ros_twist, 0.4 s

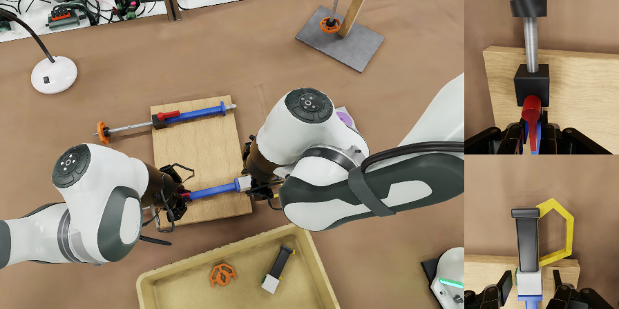R 343 -85 55, -1 21 -98, -100 -2 1, 54. L 346 76 45, 0 -34 -94, 100 1 0, 19. Camera 156 3 778, 35 -8 -93, -24 -97 0

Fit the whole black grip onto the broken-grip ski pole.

right_twist: {linear: {x: 0.002, y: 0.003, z: -0.021}, angular: {x: 0.00, y: 0.00, z: 0.00}}
right_gripper: {position: 0.010}
left_twist: {linear: {x: 0.000, y: 0.000, z: 0.000}, angular: {x: 0.00, y: 0.00, z: 0.00}}
left_gripper: {position: 0.000}
